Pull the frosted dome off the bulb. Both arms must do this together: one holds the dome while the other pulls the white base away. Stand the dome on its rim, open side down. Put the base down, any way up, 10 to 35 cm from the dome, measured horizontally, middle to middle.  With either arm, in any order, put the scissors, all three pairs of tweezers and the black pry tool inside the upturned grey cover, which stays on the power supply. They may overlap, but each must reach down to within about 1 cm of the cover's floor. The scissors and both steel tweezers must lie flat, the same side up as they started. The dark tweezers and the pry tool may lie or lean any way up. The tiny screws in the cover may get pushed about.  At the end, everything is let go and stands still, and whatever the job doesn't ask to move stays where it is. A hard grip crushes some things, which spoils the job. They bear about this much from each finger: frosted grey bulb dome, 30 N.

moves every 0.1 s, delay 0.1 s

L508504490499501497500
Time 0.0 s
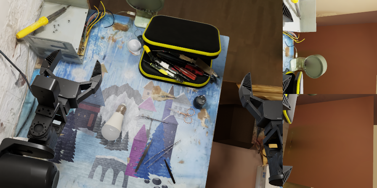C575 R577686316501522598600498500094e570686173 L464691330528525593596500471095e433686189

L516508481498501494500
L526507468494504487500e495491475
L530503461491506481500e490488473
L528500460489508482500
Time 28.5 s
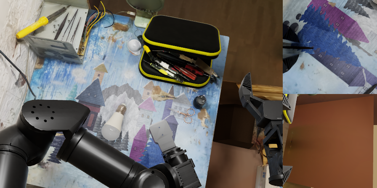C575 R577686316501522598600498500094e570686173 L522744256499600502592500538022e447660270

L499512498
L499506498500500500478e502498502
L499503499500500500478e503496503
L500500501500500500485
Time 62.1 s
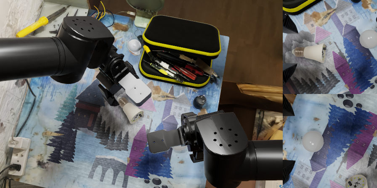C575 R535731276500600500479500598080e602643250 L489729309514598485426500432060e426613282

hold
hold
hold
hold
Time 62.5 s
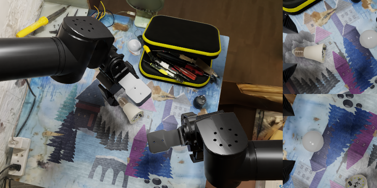C575 R535731276500600500479500598080e602643250 L489729309514598485426500432060e426613282

hold
hold
hold
hold
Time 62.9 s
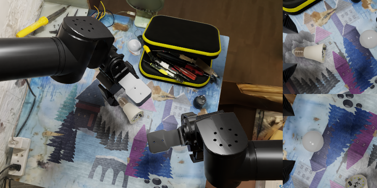C575 R535731276500600500479500598080e602643250 L489729309514598485426500432060e426613282

done
